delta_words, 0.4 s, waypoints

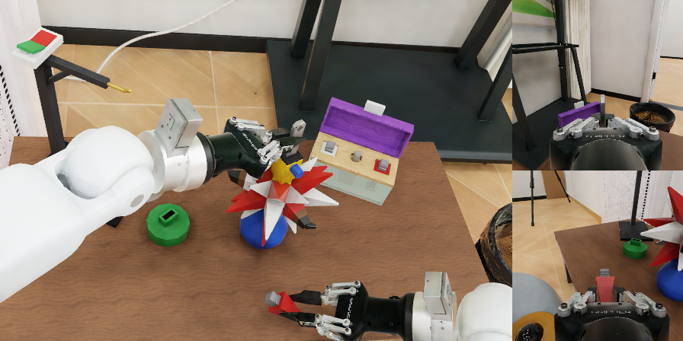R 176 776 341, -85 47 24, 28 2 96, 25. L 160 590 523, 82 25 52, 54 -3 -84, 7. Camera 1130, 13 79 60, 99 -16 0

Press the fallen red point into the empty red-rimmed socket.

R right 84 up 12 away 110 tipaway 5 ccw 3 tipleft 13 close 6 L up 1 tipaway 0 close 7
